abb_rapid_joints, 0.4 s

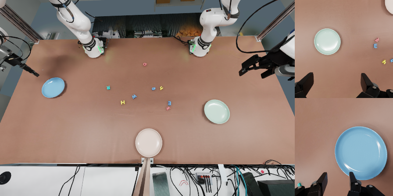R joints -26 4 -29 -131 35 118 -45, 360 -844 190, 29 39 -87, -45 -75 -49, 45. L joints 0 4 -8 -81 0 85 0, 566 465 493, 1 -3 -100, -12 -99 3, 88. Camera 828 32 935, -34 -3 -94, 0 100 -3
T_ROB_R: MoveAbsJ [-25.9,3.6,-29.2,-130.9,35.4,118.0,-44.6], vmax, fine, tool0;
T_ROB_R: g_MoveTo 45.5;
T_ROB_L: MoveAbsJ [0.4,3.6,-8.0,-81.3,-0.4,85.2,-0.4], vmax, fine, tool0;
T_ROB_L: g_MoveTo 88.5;

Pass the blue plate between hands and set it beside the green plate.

T_ROB_R: MoveAbsJ [-38.1,25.5,-30.3,-118.2,48.5,108.8,-58.6], vmax, fine, tool0;
T_ROB_R: g_MoveTo 41.4;
